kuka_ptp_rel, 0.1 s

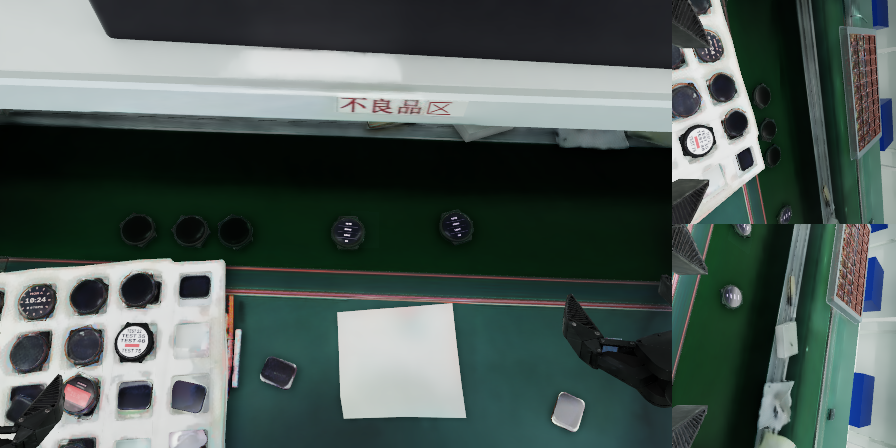R joints 25 -11 -32 -156 -3 71 41, 376 -342 215, 80 18 -57, 23 -97 2, 108. L joints 55 8 45 -159 24 49 -34, 266 331 198, 78 -22 -59, -25 -97 3, 108. Camera 167 -27 878, 38 1 -93, 4 -100 0

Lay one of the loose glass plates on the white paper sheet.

R: PTP_REL {A1 1.10, A2 1.35, A3 1.07, A4 -1.35, A5 0.91, A6 2.21, A7 -2.15}
R: GRIP(100.8)
